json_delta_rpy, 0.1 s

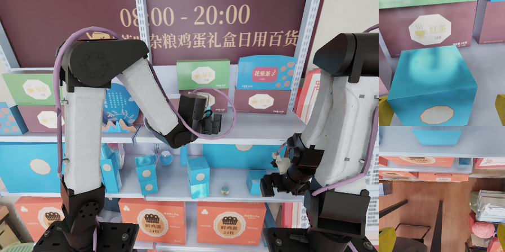R 240 -276 156, 37 3 -93, 7 -100 0, 94. L 387 -5 369, 96 -20 -22, -20 -98 -1, 93. Camera -246 0 670, 88 6 -47, 5 -100 -2

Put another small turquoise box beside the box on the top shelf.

{"right": {"position": {"x": 10.7, "y": 3.2, "z": -16.3}, "rotation": {"roll": 0.3, "pitch": -1.2, "yaw": -0.2}}, "left": {"position": {"x": -17.4, "y": 13.1, "z": -2.4}, "rotation": {"roll": 1.7, "pitch": 3.2, "yaw": 0.0}, "grip": 1.00}}
